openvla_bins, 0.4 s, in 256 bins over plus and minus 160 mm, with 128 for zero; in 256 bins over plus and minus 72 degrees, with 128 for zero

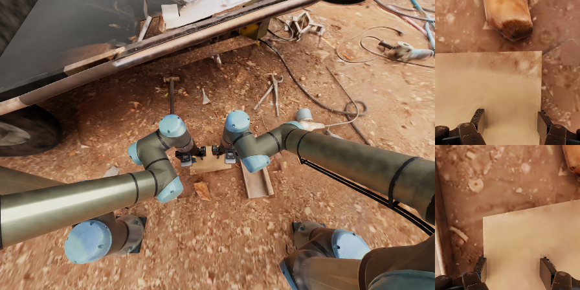R 35 57 739, -10 43 90, -99 -5 -9, 61. L -111 68 741, 11 42 90, -99 16 4, 61. Camera 759, -2 -43 -90

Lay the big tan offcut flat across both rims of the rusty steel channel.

130 128 128 128 128 128 175 130 128 127 128 128 128 176
